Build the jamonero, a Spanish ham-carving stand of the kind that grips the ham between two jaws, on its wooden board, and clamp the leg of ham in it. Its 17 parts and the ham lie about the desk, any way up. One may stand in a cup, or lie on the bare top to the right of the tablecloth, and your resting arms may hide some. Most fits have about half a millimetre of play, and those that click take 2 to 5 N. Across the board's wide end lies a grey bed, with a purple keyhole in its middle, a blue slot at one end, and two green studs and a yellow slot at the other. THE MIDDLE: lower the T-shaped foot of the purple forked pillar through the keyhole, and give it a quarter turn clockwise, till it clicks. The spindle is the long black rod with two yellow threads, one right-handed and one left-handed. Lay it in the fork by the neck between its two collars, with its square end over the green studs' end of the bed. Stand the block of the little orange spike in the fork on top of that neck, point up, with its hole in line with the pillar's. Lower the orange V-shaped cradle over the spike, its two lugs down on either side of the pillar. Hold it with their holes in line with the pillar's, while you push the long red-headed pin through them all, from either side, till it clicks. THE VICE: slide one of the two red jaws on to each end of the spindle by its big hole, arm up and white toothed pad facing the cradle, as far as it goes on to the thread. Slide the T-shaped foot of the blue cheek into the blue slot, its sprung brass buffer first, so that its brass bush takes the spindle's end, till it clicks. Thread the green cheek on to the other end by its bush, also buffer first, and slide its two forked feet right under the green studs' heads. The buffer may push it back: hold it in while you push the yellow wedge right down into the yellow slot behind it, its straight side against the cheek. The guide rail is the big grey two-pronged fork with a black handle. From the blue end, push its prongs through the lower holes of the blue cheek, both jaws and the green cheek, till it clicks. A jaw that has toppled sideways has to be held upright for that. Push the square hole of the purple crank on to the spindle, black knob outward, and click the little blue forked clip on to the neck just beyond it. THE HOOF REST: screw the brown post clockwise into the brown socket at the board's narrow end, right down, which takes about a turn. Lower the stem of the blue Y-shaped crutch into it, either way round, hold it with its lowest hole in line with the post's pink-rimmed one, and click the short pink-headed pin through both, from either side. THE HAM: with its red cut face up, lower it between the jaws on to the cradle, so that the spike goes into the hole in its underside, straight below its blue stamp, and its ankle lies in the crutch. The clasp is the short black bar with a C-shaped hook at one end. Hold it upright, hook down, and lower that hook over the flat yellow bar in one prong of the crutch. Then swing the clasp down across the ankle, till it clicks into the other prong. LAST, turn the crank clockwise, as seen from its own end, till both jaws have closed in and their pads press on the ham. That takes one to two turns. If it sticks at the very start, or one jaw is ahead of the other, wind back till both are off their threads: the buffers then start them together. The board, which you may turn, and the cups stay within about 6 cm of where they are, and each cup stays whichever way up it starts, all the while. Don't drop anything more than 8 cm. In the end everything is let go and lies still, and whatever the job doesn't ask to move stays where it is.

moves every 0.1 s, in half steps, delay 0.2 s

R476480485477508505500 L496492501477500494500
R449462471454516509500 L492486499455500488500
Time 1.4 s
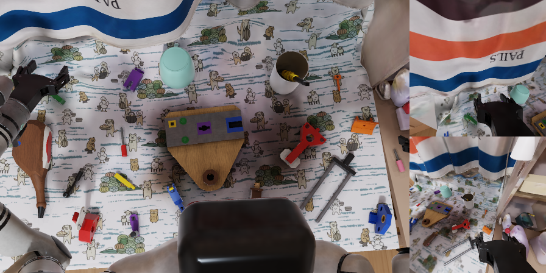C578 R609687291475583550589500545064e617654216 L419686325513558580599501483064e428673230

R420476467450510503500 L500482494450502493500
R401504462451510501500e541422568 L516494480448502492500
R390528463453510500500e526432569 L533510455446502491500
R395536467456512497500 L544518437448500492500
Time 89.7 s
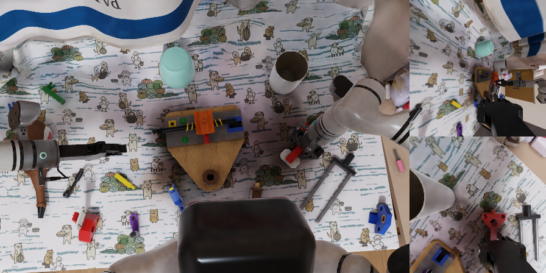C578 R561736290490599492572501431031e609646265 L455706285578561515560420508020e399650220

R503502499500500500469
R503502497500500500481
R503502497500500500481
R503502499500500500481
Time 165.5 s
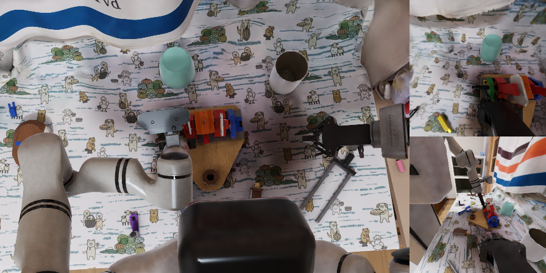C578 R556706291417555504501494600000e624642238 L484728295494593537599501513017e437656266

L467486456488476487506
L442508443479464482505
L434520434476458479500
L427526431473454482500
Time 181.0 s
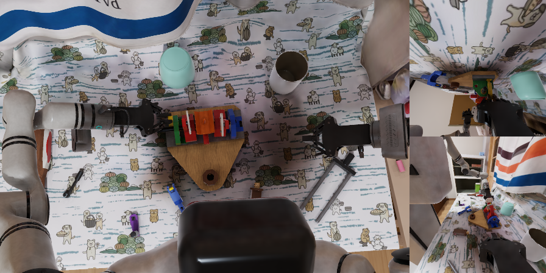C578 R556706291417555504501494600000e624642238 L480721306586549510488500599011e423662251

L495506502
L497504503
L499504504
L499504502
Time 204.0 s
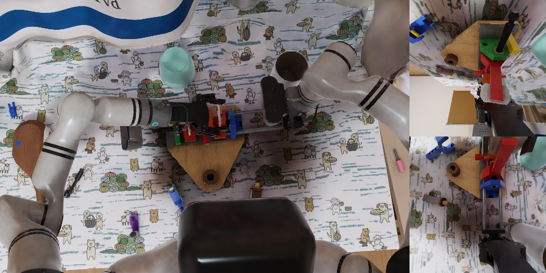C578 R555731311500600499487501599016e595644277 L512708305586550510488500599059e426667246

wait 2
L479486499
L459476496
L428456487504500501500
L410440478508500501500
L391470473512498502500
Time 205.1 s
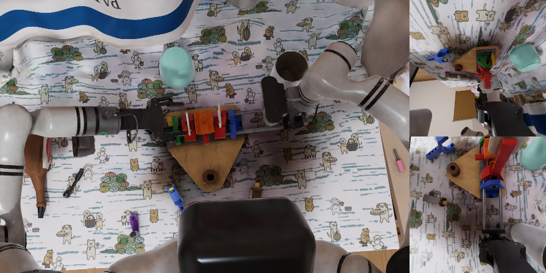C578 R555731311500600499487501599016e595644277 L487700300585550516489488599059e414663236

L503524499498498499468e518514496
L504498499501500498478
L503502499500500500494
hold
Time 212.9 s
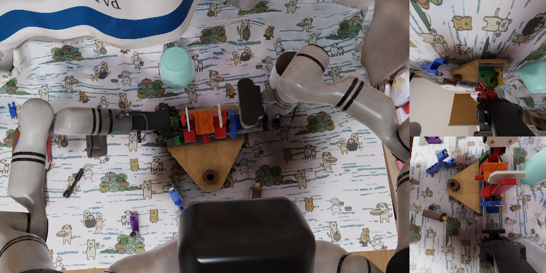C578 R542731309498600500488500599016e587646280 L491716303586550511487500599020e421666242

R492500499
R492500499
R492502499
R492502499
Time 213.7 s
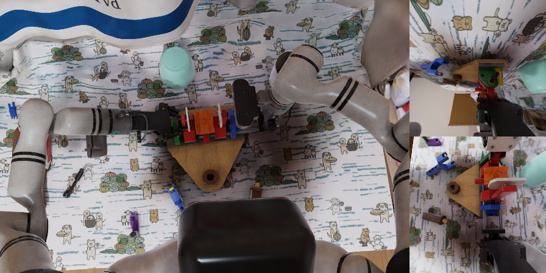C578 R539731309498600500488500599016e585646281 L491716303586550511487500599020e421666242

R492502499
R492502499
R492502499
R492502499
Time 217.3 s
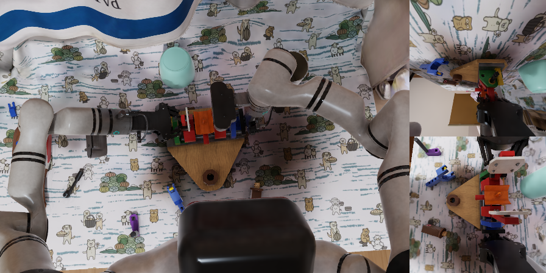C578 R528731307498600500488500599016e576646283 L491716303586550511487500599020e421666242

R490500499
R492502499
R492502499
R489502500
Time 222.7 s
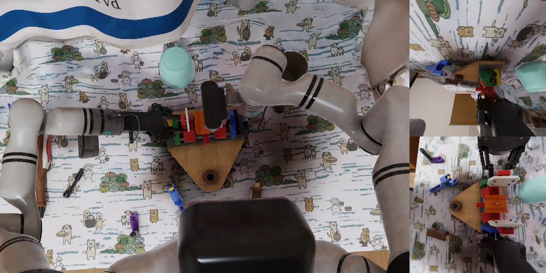C578 R524727306498600499488501599022e572645284 L487714302586551510488500599027e419665241

R605410493503502520500 L459518436516552527500
R616416484501504520500 L462520435515556524500
R614420477501504520500 L462520435513556524500
R618426468501504522500 L461520437512558521500
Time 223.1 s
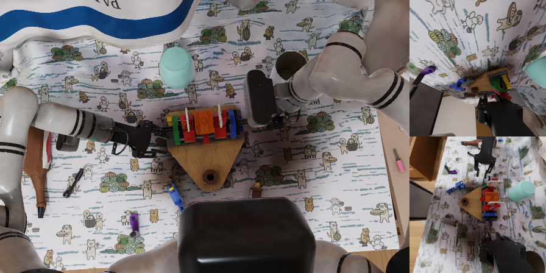C578 R537706304480598500486497599022e597639278 L476718288573567488524490596031e414659245

R618428462500504523500 L462520435508560518500
R619438452500504530500 L464520436505560515500
R616444442500504536500 L464520436503560514500
R591482441496506545500 L464520436500560511500
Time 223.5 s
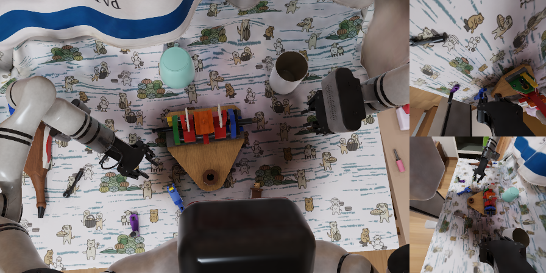C578 R557689298460592502486492599022e619634259 L468723274552578466564490577031e414655251

R561514443496506552500 L466520435497562508500
R497562467495506549500e470594442 L466520435494562506500
R448592492495504545500e447610483 L466520435490562505500
R416598510497500537500 L484512462493536502500
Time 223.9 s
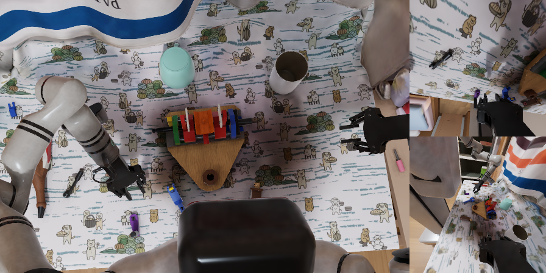C578 R571687289432573504491486599022e625640236 L459728260526581448591497541031e417654255

R412592521499500527500 L501502490498510499500
R446552515499500515500 L506498500
R480518501 L506498500
R501504496 L504498499
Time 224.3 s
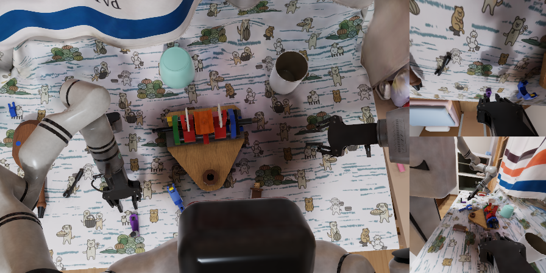C578 R558703291418557504495485599022e616657236 L455731254512580441598500521031e420655257

R503504497 L504498499
R505502498 L504498499
R506502496 L504498499
R504502495 L504498499
R504502495 L504498499
R506502496
R506504496
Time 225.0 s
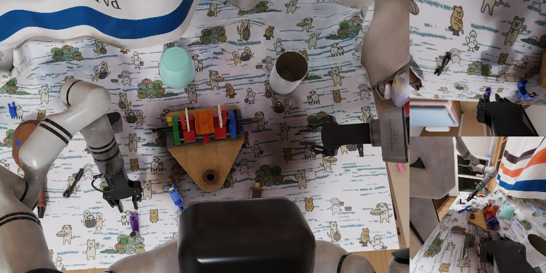C578 R555705292416554504495485599022e614658237 L455730253513580441598500521031e420655257

R506504496
R506502496
R504502495
R504502495
R505502498
R505502498
R506502496
R504504495
R504504495
R504502495
R506502496
R506504496
R506504496
R504502495
R504502495
R504502495
R506504496
R506504496 L504514489
R506502496 L505526481
R504502495 L506528479
R504502495 L503520486
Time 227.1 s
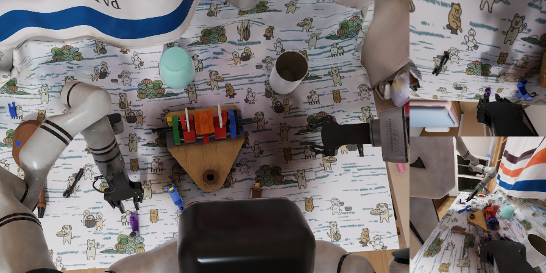C578 R555705292416554504496485599022e614658237 L456732252513580441598500521031e420656257

R504502495 L504516489
R506502496 L503516491
R506504496 L503514491
R505502498 L501512490
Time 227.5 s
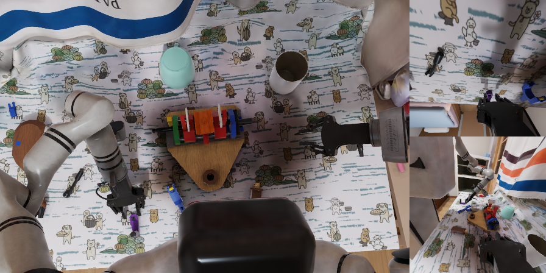C578 R555705292416554504495485599022e614658237 L457736249513579441598500521031e420658254

R503502497 L501512490
R503502497 L502510494
R504502495 L501508496
R504502495 L502508494
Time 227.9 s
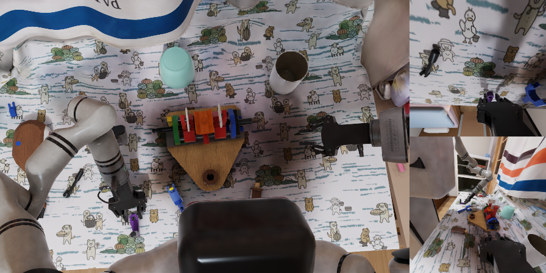C578 R555705292416554504496485599022e614658237 L457738248513579441598500521031e420659253

R505502498 L499506496500500500468
R505502498 L501504498500500500468
R503502497 L500502500500500500480
R503502497 L500502500500500500482
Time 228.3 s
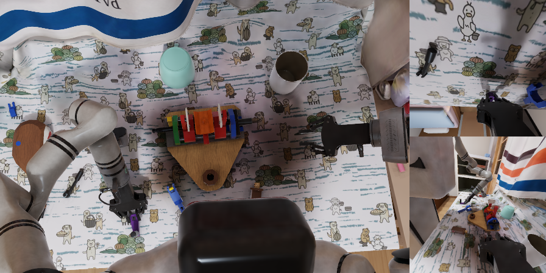C578 R555705292416554504496485599022e614658237 L457739247513579441598499521020e420660252

R503502497 L500502500500500500482
R505502498 L500502500499500502482
R505502498
R503502497
R504502495
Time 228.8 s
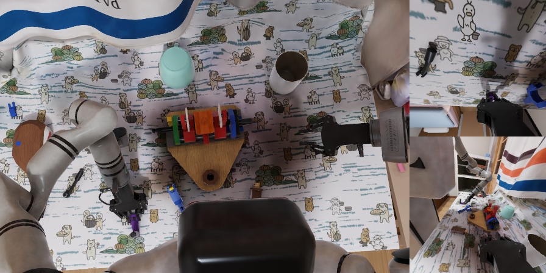C578 R555705292416554504496485599022e614658237 L457739247513579440598500521019e420660252

R504502495
R505502498
R505502498
R503502497
R503502497
R503502497
R505502498
R506502496
R504502495
R503502497
R503502497
R505502498
R505502498
R505502498
R503502497
R503502497
R503502497
R503502497
R503502497
R503502497
R503502497
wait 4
L499476504501492503490
L500452506503482503490
L499454510502464505490
L498470512501448509490
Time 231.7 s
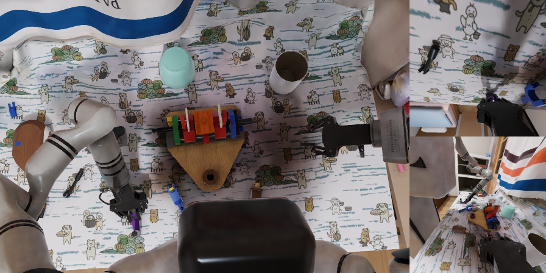C578 R556706291417555504495486599022e614658237 L458736247515580442597501525019e419659252

L498480516499440510490
L499482521499440508490
L498482525495440507490
L497482526494440504490
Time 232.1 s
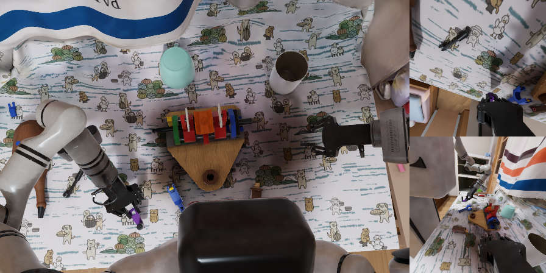C578 R556706291417555504495486599022e614658237 L458730251530582451580506559019e412657245

L498486529490440503490
L498486529489440502490
L497488533487440502490
L496488535487442500490
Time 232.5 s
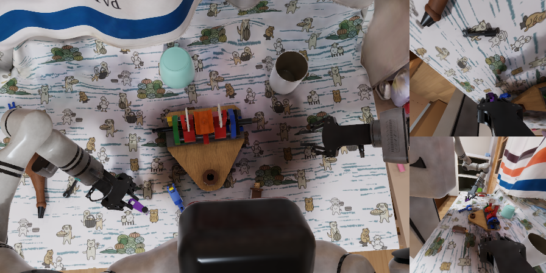C578 R556706291417555504495486599022e614658237 L458727257546581463547513587019e407657237

L495490537484442496490
L497490537482442496490
L497492537481442495490
L497492537481444493490
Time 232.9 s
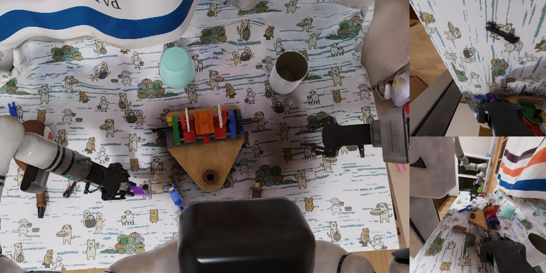C578 R556706291417555504495486599022e614658237 L458724264559577477507523597019e406657231

L497494537478444490490
L500492540479444488490
L500494540478446486490e515518482
L501496539478446486490e517520483
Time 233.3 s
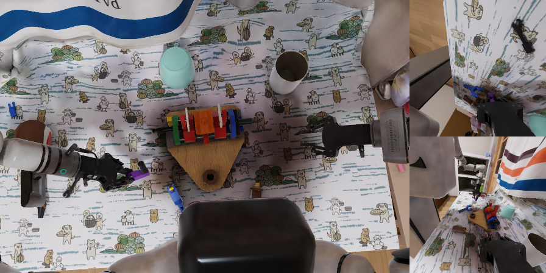C578 R556706291417555504495486599022e614658237 L457723272569572493469539587019e406659227

L502498535474448482490
L502496537475448480490
L501498539476448479490
L502498537476450479490
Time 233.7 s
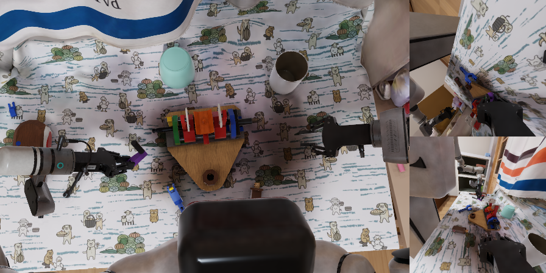C578 R556706291417555504495486599022e614658237 L457722281576564510445557561019e409662223

L502500535473452475490
L504500536476452472490
L505500534475452470490
L506500530475454468490
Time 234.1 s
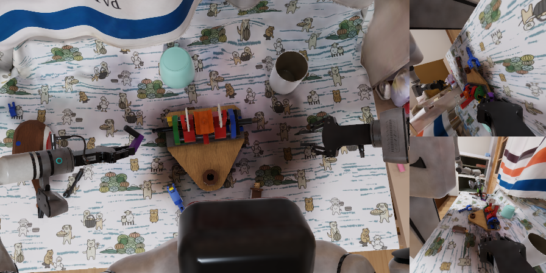C578 R556706291417555504495486599022e614658237 L457722288579555527439575527019e412665220

L507502528476456466490
L510502527474456465490
L511504523476458461490
L512504521478460460490
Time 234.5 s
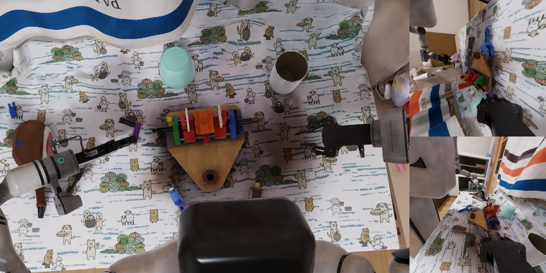C578 R556706291417555504495486599022e614658237 L458723294579543544455589493019e418669216

L514506515477462458490
L516502514480462455490
L528508510487472466490
L539512510491484478490
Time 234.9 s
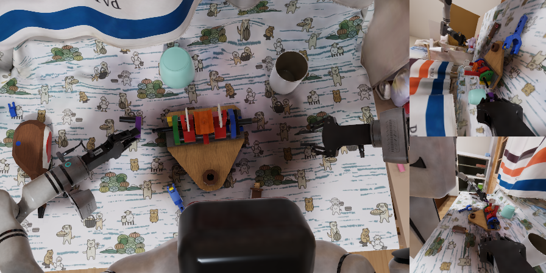C578 R556706291417555504495486599022e614658237 L460723298575532558483594471019e424672213

L525506507496492488490
L510500501
hold
hold
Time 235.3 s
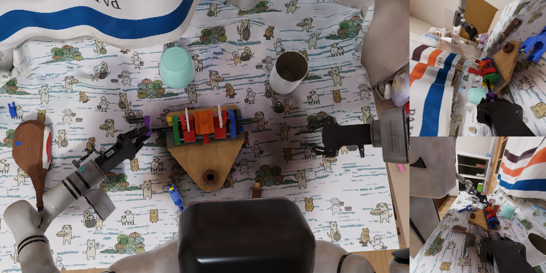C578 R556706291417555504495486599022e614658237 L465725300571523566505593463019e432675212

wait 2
L501500503
L504500501
L506500502
L510500501502502501490
L510502501
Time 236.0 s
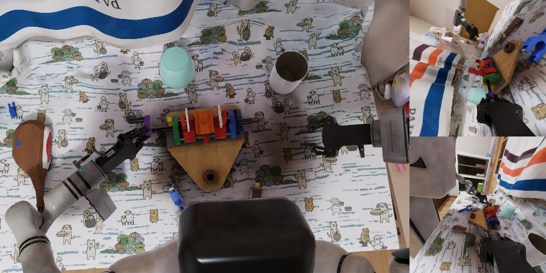C578 R556706291417555504495486599022e614658237 L466725300571523567505593463019e432676211

L511500500
L511500500e491496495
L509500499e489496494
L504500501
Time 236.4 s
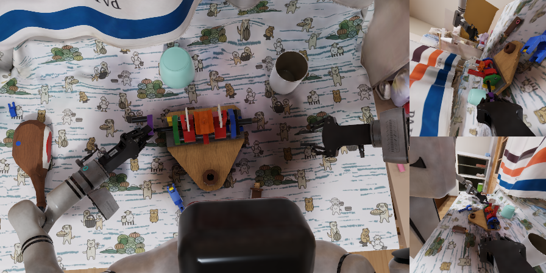C578 R556706291417555504495486599022e614658237 L468725300572522566505593464019e433676211

L508502503
L508502501
L504500499
hold
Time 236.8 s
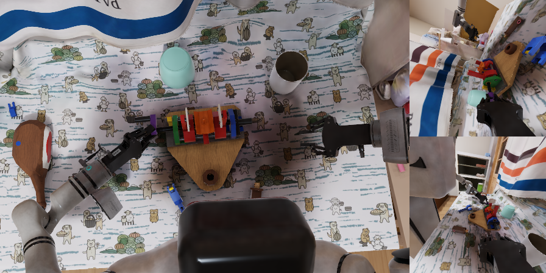C578 R556706291417555504495486599022e614658237 L469725300571522566505593464019e432675210

hold
hold
L502502501486500497490
L504502501472500496490
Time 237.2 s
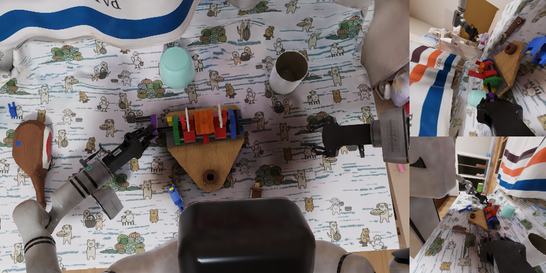C578 R556706291417555504495486599022e614658237 L470725300572522566505593464019e432675210

L500500500468502499490
L496500499468502499490
L496502499467500499490
L498502499467502499490
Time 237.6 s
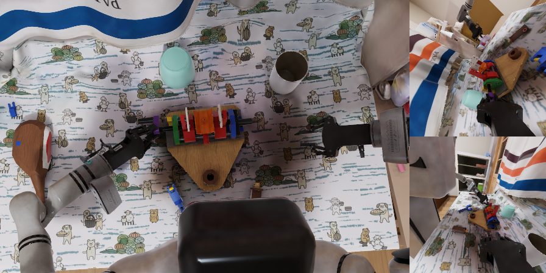C578 R556706291417555504495486599022e614658237 L471725300573532561508584446019e430674208

L500502500468502499490
L499500502468502499490
L499500502468502499490
L499500502468504499490
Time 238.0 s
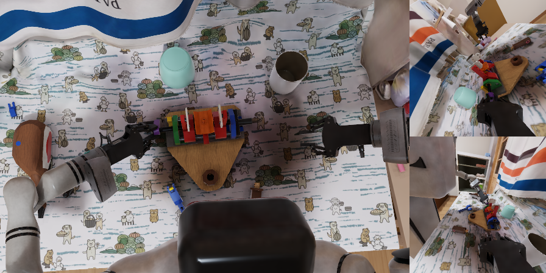C578 R556706291417555504495486599022e614658237 L471725300574544551511566426019e423671211

L500500500468504499490
L500500500467504497490
L502500501467502497490
L502500501467502499490
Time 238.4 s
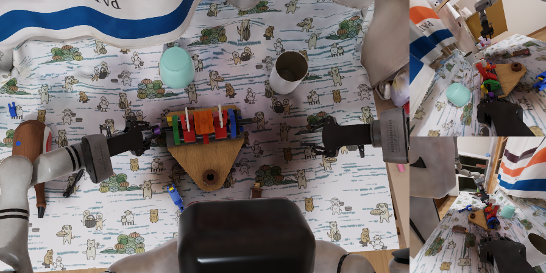C578 R556706291417555504495486599022e614658237 L471726300575553539513546412019e417668218

L504500501473504499490
L504498501477504498490
L508498501485502499490
L513498500
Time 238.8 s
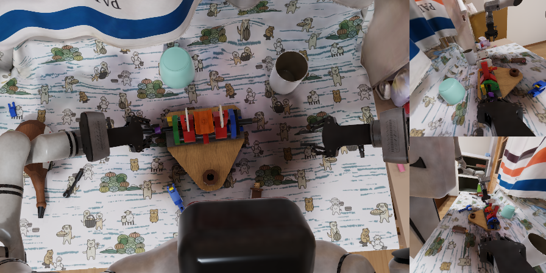C578 R556706291417555504495486599022e614658237 L472726300577558527513527405019e413665227

L509500499
L504500499
L504498499
L500500500
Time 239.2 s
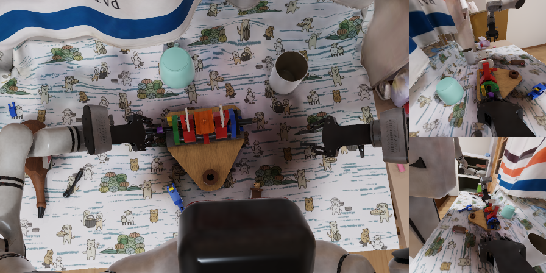C578 R556706291417555504495486599022e614658237 L473726301577560523512521403019e413664231

hold
hold
hold
hold
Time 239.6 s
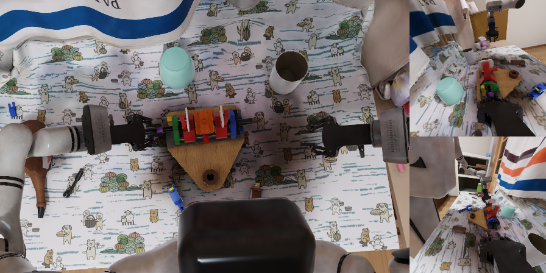C578 R556706291417555504495486599022e614658237 L473726301577560523512521403019e413664231

L500500500500500500514
L500500500500500500509
L500500500500500500507
hold
hold
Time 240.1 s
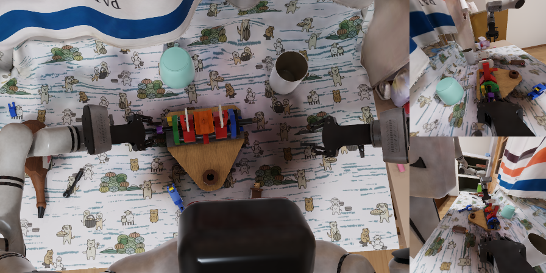C578 R556706291417555504495486599022e614658237 L473726301577559523512521403027e413664231

hold
L482486496
L464472489
L441472500489482507500
L428480510476468513500
L410486519473458516500
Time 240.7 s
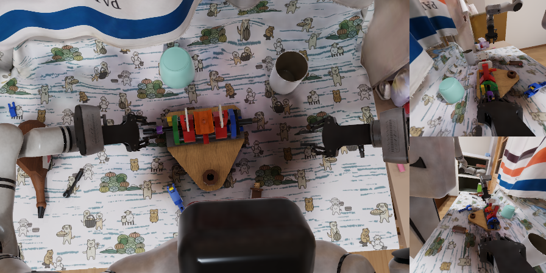C578 R556706291417555504495486599022e614658237 L469722300577560523514519403027e410662230

L399488521471452517500
L387490519472448518500
L379490518477448517500
L370492513479446516500
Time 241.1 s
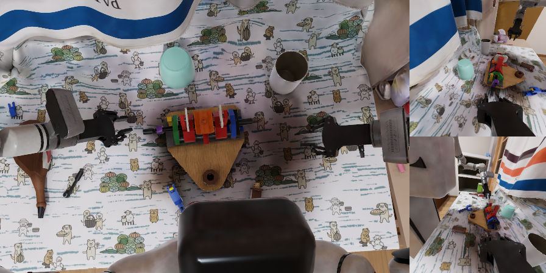C578 R556706291417555504495486599022e614658237 L454719303564571530540502408027e404656226

L368494512480446514500e482474485
L367496510483444513500e488482487
L368500506483442511500
L371506505488442510500
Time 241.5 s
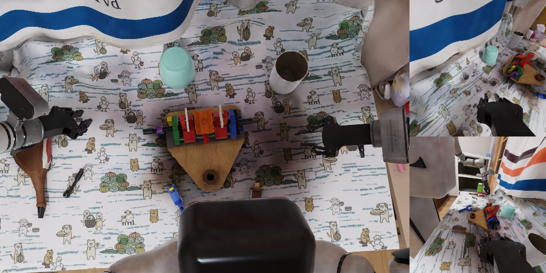C578 R556706291417555504495486599022e614658237 L426717307540583539576494435027e398649222

L372508507492442510500
L382516504495442509500
L388520504497440509500
L402528505499440508500
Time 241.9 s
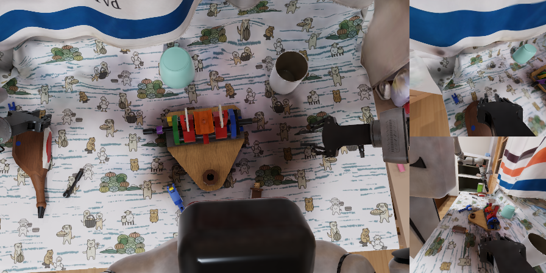C578 R556706291417555504495486599022e614658237 L403718308520588543595494468027e397646220

L415534506502442507500
L437544505506442506500
L451550506510442508500e542560500
L480534503507470505500e532544501
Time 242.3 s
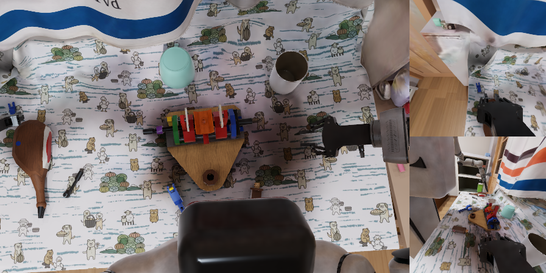C578 R556706291417555504495486599022e614658237 L381724309492588546598499519027e399649220

L499514502502494501500
hold
hold
hold
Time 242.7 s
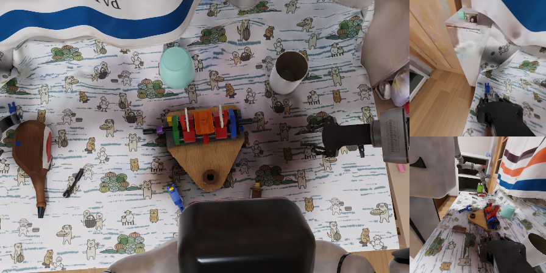C578 R556706291417555504495486599022e614658237 L376730309481587546593500537027e403656220

hold
L494514511500502500500
L492528516501504498500
L496530518501504498500
L497520514
L500514513
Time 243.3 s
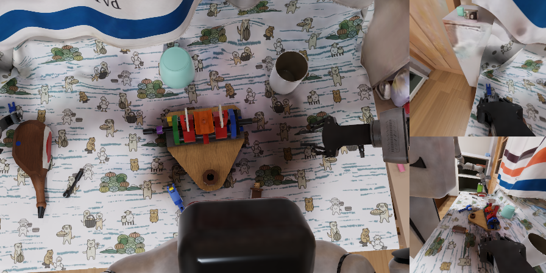C578 R556706291417555504495486599022e614658237 L375733311482587546593500536027e403656222

L500514511
L501514509
L500512506
L500512506
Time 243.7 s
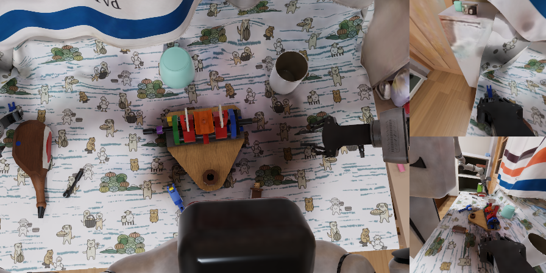C578 R556706291417555504495486599022e614658237 L374736313482587547594500535027e404657225

L500510506
L502508507
L502508507
L501506503500502500472
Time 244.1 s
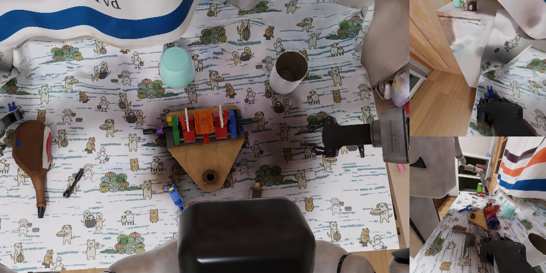C578 R556706291417555504495486599022e614658237 L374739314483587547594500535027e405657227

L502502501500502500472
L500500500500500500483
L500500500500500500488
L500500500500500500488
